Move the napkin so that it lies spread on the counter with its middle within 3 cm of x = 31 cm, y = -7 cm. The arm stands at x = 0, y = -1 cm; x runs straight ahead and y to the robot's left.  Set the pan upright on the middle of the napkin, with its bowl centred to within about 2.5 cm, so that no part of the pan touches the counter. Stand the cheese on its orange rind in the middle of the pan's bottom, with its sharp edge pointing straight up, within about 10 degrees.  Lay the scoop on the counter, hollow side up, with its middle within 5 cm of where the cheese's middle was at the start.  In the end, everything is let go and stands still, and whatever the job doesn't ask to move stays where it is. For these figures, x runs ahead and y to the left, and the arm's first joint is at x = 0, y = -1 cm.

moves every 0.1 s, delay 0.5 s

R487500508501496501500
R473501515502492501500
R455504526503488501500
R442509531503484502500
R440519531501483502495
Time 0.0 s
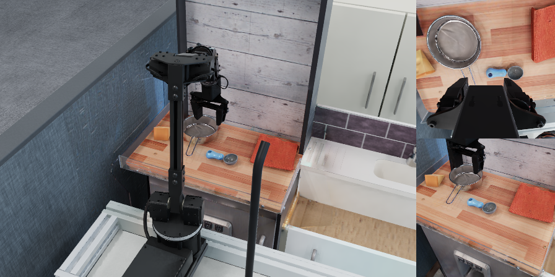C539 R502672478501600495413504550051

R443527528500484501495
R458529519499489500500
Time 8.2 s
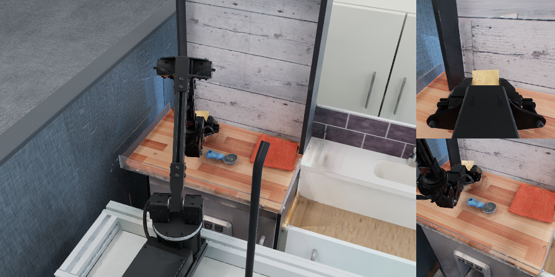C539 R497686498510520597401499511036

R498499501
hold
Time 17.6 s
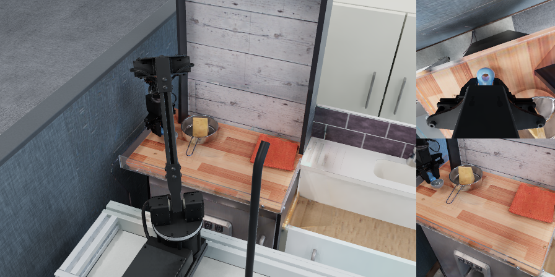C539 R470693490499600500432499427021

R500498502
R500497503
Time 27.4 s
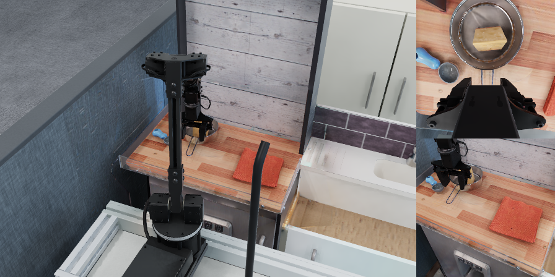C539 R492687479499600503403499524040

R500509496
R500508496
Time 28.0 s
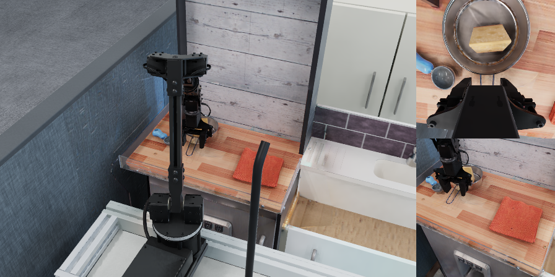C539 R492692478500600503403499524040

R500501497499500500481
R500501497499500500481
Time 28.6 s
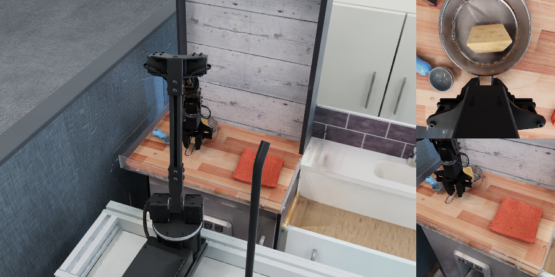C539 R492693478500600503403499524019

R501489498
R502477497
R510473492500497500490
R518471492503494500490
R529479485503493500490
R539488478502493501490
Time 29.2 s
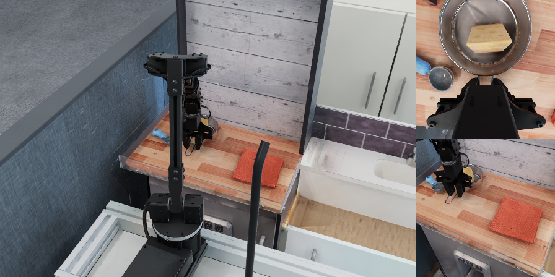C539 R492693478500600502403499524019

R542493474502493501490
R543495474502494500490
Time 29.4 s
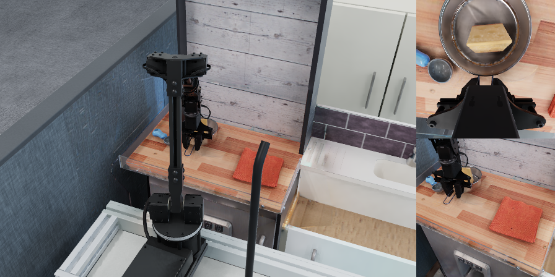C539 R492690475500600499402500522019

R543495475503494500490
R543495475503493500490
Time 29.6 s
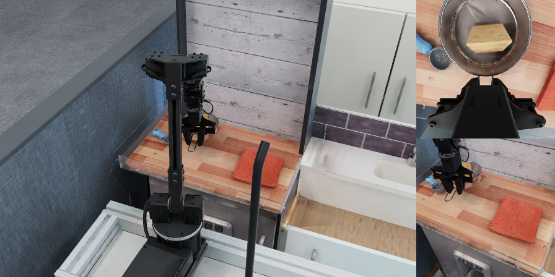C539 R495686472500600500401500514019

R543495474503494500490
R543495474503494500490
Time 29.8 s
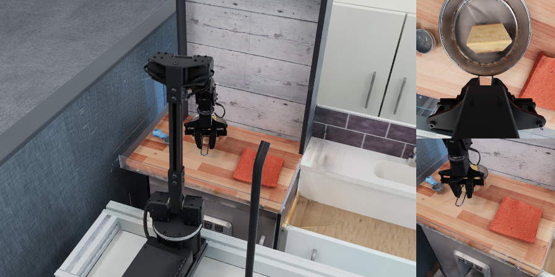C539 R502685467500600499400500505019

R542496474502495499490
R541497474502496499490
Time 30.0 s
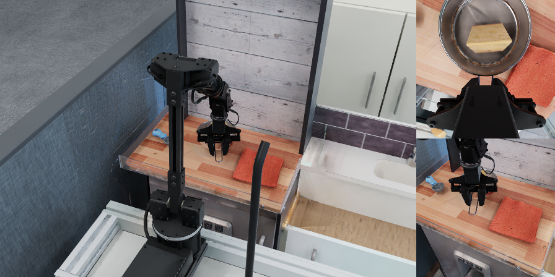C539 R509685461500600498400500496019

R532506479
R524514485502502500490
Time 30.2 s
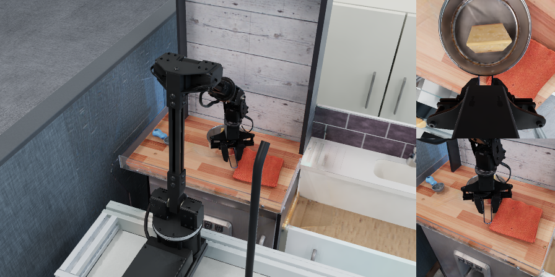C539 R517684455499600498401499487019

R514517493
R507517497
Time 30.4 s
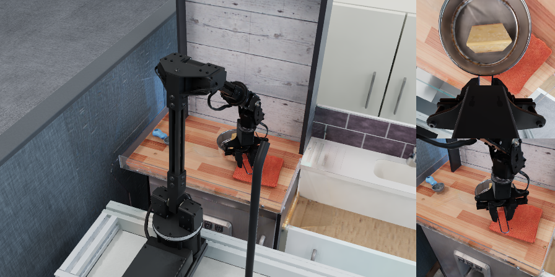C539 R524684450500600499402499480019

R504511501
R503506501
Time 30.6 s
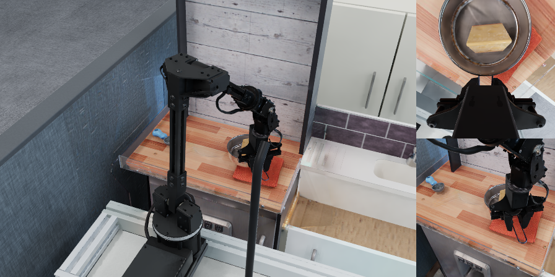C539 R531684445501600500403501475019

R503503501
R502501500
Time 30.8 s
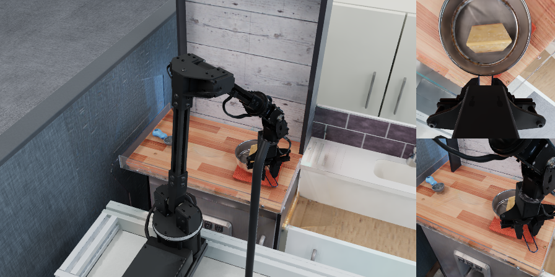C539 R535687443501600500403501474019

R502501500
R502501500
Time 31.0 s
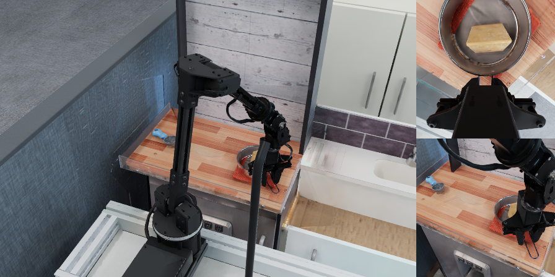C539 R536690442501600500403501475019

R502501500
R502501500
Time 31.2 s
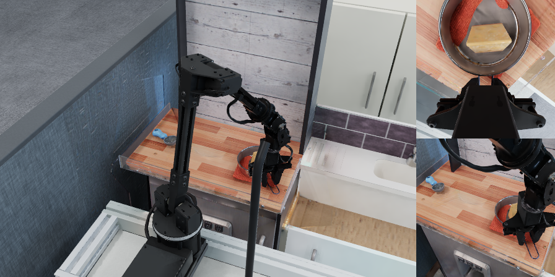C539 R536691442501600501403501474019

R502501500
hold
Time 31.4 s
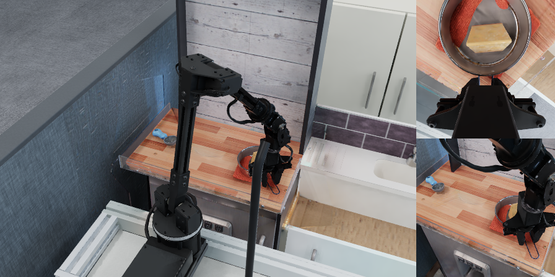C539 R536691442501600501403501475019

hold
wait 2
R501499500500500499522
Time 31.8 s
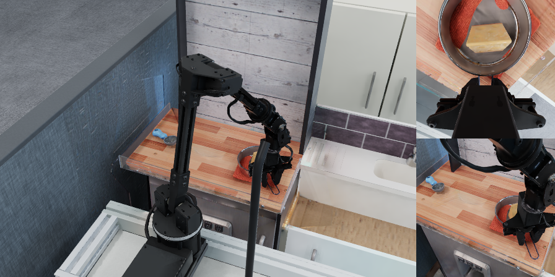C539 R536691442501600501403501475019

R501499501500500500522
R500500500500500500517
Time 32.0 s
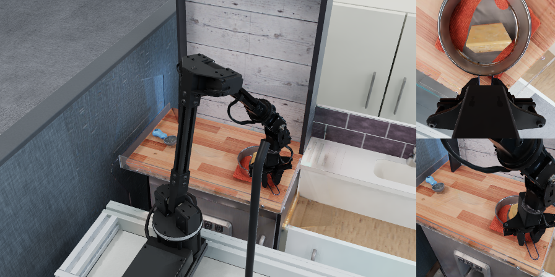C539 R536691442501600501403501475019

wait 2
R500499501
R500499501
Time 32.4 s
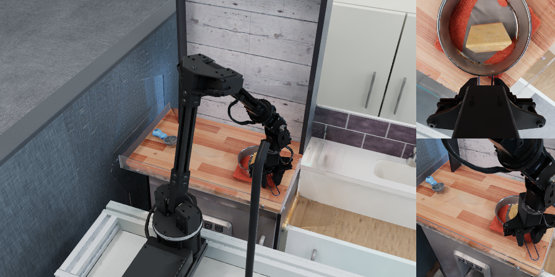C539 R536692442501600501403501475031

R501484501
R501471502
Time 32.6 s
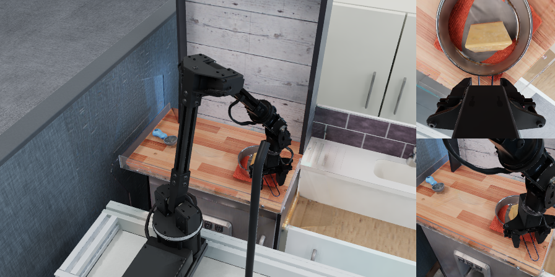C539 R536692442500600501403501476040

R504458496
R507450491
R508458488
R508470488
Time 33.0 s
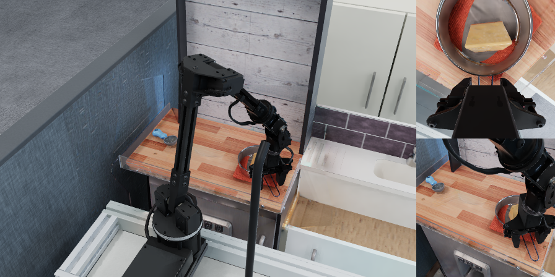C539 R536691442500600501403500476040

R504485492
R502494496
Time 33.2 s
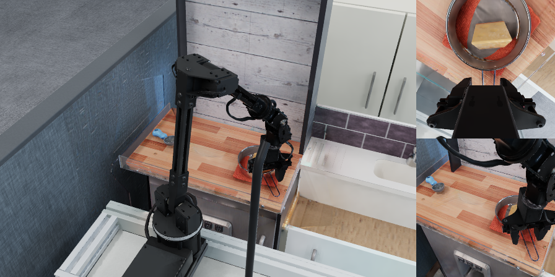C539 R535686441498600500403498476040

R500498498
R501498498
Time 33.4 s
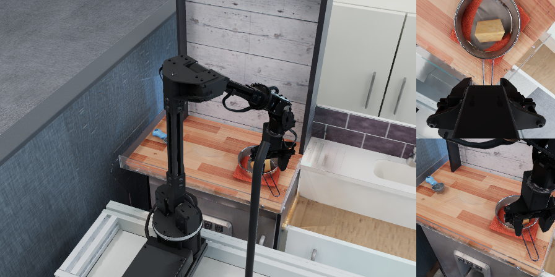C539 R536677440498600500403499476040

R500499498
hold
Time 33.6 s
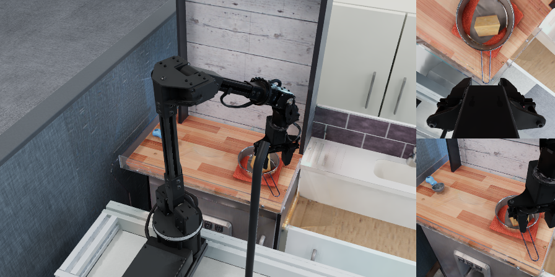C539 R537672438499600501403500476040

hold
hold
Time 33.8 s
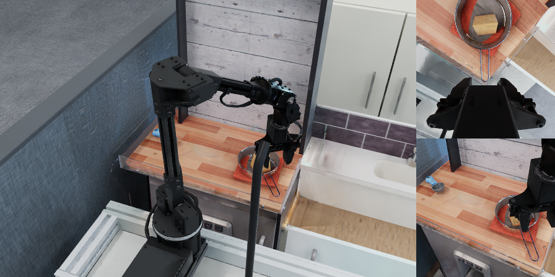C539 R538671437500600501403500477040

hold
hold
hold
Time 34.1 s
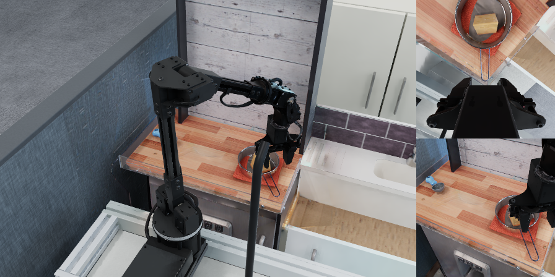C539 R538671437500600501403500476040

hold
hold
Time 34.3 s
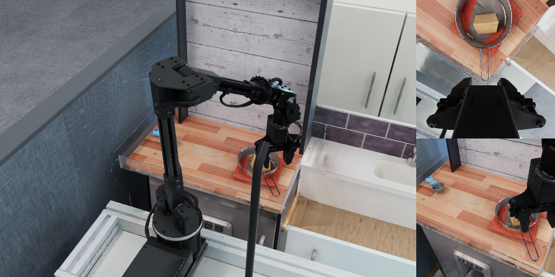C539 R538671437500600501403500476040

hold
hold
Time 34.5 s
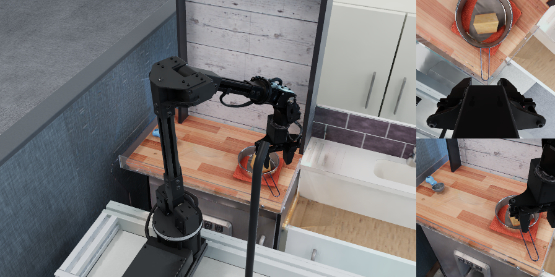C539 R538671437500600501403500476040

hold
hold
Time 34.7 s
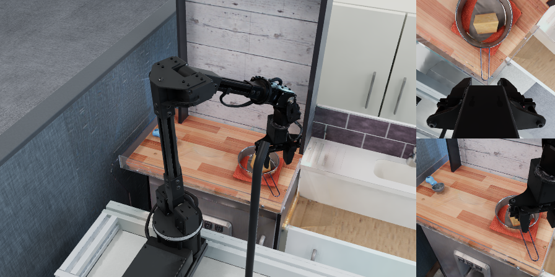C539 R538671437500600501403500476040

hold
hold
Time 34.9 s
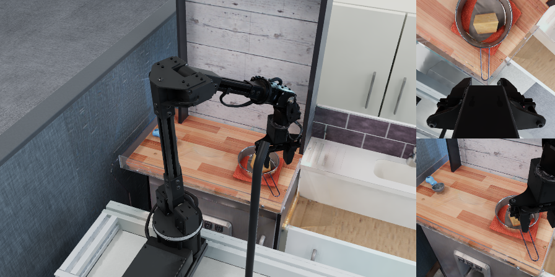C539 R538671437500600501403500476040

done
